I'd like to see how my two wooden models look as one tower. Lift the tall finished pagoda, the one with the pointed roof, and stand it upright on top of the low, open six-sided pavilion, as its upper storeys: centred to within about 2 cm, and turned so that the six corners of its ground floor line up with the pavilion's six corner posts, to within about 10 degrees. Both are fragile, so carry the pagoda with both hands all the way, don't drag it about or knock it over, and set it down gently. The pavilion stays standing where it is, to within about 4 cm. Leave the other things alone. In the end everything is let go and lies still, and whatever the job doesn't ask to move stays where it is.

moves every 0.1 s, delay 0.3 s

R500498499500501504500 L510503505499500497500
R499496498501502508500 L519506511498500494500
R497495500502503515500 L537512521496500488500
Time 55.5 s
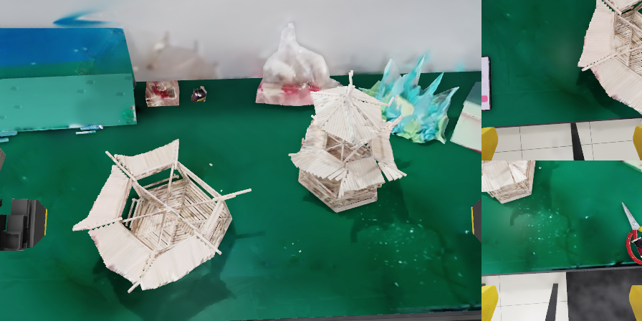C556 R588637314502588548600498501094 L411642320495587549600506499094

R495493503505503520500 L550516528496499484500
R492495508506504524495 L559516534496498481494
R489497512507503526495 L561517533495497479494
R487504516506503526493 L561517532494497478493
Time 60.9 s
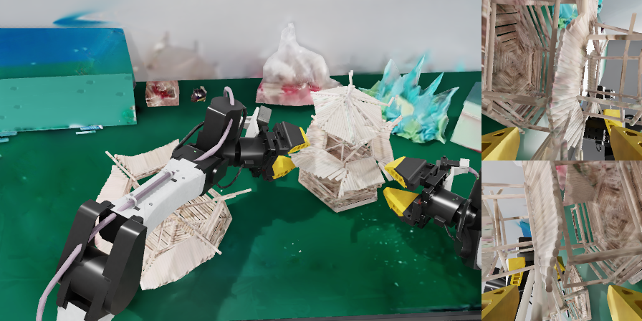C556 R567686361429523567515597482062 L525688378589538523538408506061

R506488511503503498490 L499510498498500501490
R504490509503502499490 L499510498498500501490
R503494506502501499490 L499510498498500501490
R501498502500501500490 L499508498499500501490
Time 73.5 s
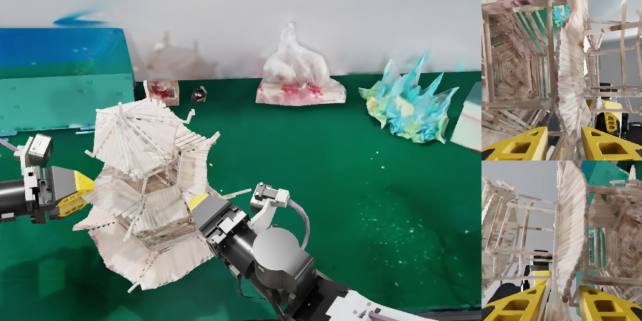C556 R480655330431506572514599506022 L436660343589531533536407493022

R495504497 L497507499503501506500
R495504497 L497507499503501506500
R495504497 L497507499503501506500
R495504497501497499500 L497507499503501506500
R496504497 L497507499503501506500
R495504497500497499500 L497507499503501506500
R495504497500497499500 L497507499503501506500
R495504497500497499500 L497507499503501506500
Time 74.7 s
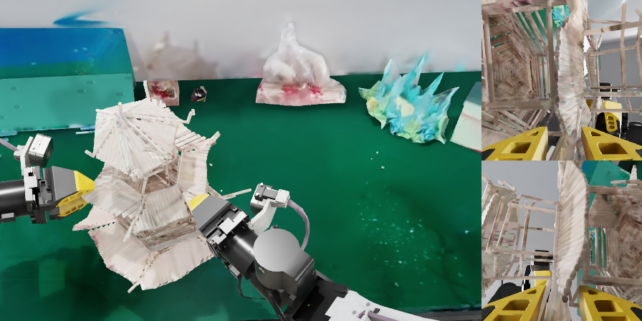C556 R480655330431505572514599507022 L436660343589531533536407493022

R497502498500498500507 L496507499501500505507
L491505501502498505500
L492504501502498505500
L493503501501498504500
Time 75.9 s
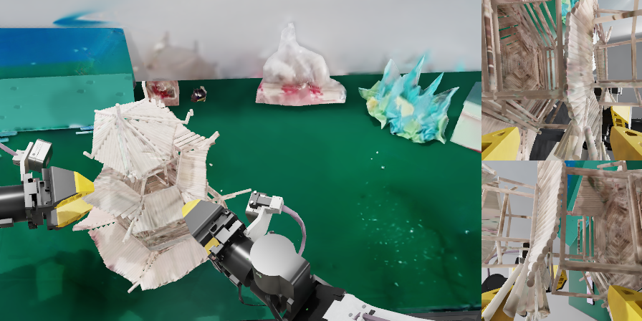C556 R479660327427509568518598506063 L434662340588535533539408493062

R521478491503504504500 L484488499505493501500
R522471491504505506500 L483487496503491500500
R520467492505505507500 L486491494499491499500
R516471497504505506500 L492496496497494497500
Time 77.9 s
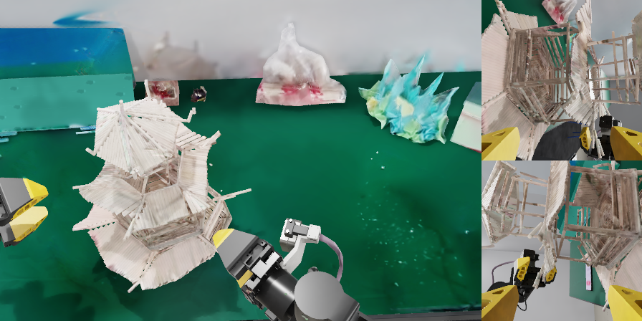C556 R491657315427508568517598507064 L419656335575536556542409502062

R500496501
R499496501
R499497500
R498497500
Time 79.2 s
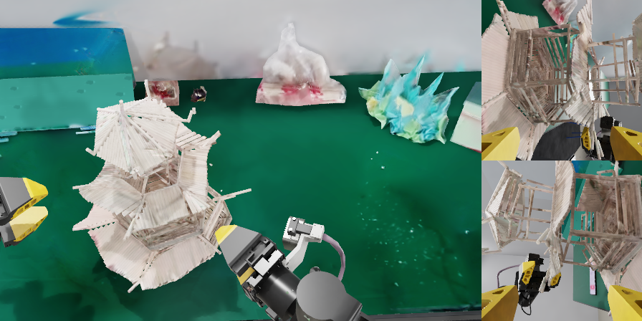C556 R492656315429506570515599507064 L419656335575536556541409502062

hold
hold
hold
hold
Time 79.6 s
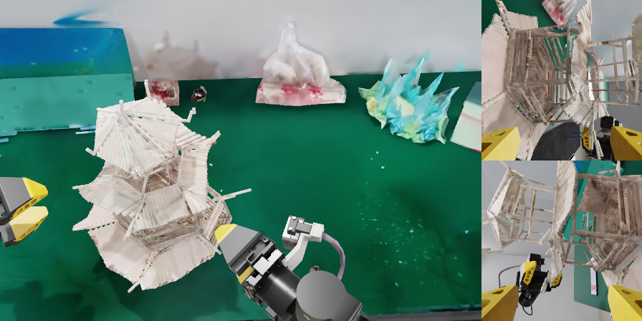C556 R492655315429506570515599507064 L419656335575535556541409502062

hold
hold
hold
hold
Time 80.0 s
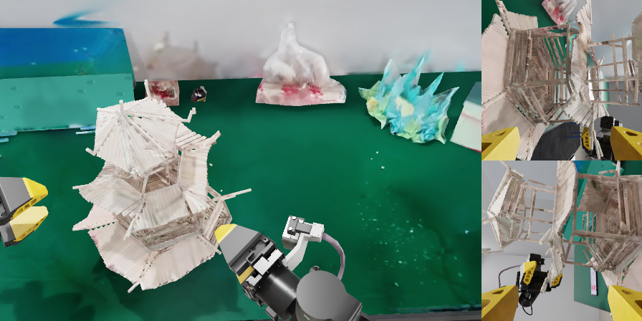C556 R492655315429506570515599507064 L419656335575535556541409502062

hold
hold
hold
hold
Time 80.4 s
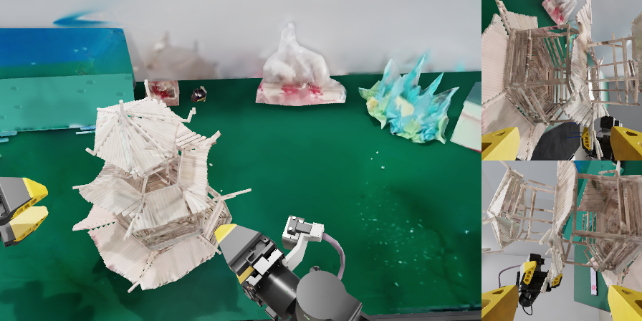C556 R491655315429506570515599507064 L419656335575535556541409502062

done
